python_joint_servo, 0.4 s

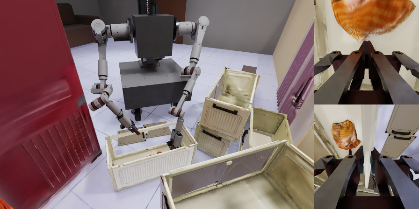R joints 129 -84 -85 -68 31 110 88, 508 -223 215, -5 47 -88, -100 -8 1, 10. L joints -127 -113 146 -20 -23 45 40, 601 -18 25, 18 -22 -96, -98 -11 -16, 0. Camera 1217 -275 906, -80 20 -56, 25 97 0
right.servo_j([2.243, -1.473, -1.487, -1.179, 0.534, 1.925, 1.538])
right.gripper.move(0.010)
left.servo_j([-2.215, -1.973, 2.545, -0.357, -0.410, 0.777, 0.691])
left.gripper.move(0.000)

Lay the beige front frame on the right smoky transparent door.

right.servo_j([2.248, -1.473, -1.485, -1.185, 0.534, 1.935, 1.542])
right.gripper.move(0.000)
left.servo_j([-2.230, -1.992, 2.536, -0.312, -0.419, 0.768, 0.701])
